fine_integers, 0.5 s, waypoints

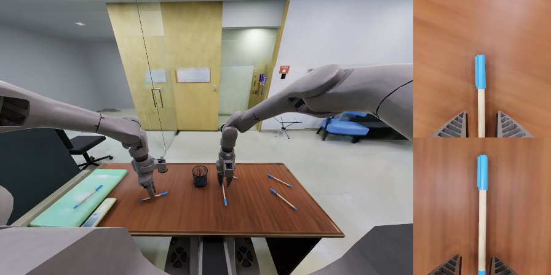R 248 -76 27, -1 0 -100, 3 100 0, 28. L 188 312 29, 0 0 -100, -94 -34 0, 28. Base. Camera -241 26 590, 89 0 -46, -1 -100 -1
24827,-7636,2730,-392,-31299,-43,2831,18786,31247,2865,-25708,17996,27,2849,0,0,0

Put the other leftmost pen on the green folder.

24888,-7604,1958,-378,-31314,-38,3034,18790,31159,1943,-25708,17998,9,2990,-13,29,-3
